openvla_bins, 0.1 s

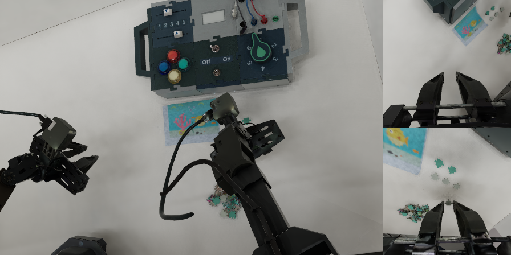R 144 53 811, 38 12 91, 83 -49 -28, 20. L -235 62 824, 49 -17 85, 73 61 -30, 30. Camera 859, -29 -7 -95

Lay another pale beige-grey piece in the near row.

133 122 127 135 127 140 52 128 128 128 128 128 128 112
